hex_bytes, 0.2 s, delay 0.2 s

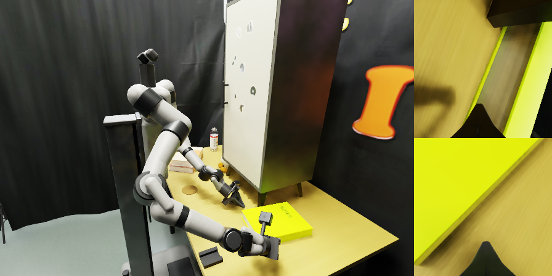R 242 638 567, 56 64 52, 80 -26 -55, 0. L 175 642 802, 75 52 -40, 46 -85 -25, 0. Camera 672, 0 34 94, 100 0 0

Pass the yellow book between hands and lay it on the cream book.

800800800800800800FFF7FA802806800800800FFF
